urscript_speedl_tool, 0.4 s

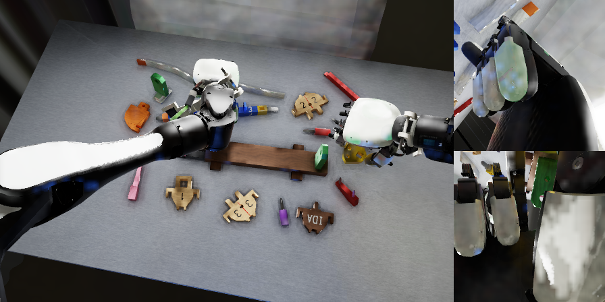R 279 710 312, -22 94 -27, 78 0 -63, 45, tips 39 108 69, 42 40 79, 24 77 -1, 40 74 -13, 55 71 -26. L -3 718 425, 34 94 3, -9 0 100, 40, tips 20 -103 84, 22 -41 90, 15 -74 13, 32 -73 3, 49 -72 -7. Camera 750, 0 92 40, 100 0 0

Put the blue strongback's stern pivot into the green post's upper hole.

speedl(in_tool([0.000, 0.000, 0.000, 0.00, 0.00, 0.00]), a=5) # right
rq_move(255) # right
set_thumb([0.000, 0.000, 0.000]) # right
set_index([0.000, 0.000, 0.000]) # right
set_middle([0.000, 0.000, 0.000]) # right
set_ring([0.000, 0.000, 0.000]) # right
set_little([0.000, 0.000, 0.000]) # right
speedl(in_tool([0.001, -0.001, 0.003, 0.00, 0.00, 0.00]), a=5) # left
rq_move(157) # left
set_thumb([0.000, 0.000, 0.000]) # left
set_index([0.000, 0.000, 0.000]) # left
set_middle([0.000, 0.000, 0.000]) # left
set_ring([0.000, 0.000, 0.000]) # left
set_little([0.000, 0.000, 0.000]) # left
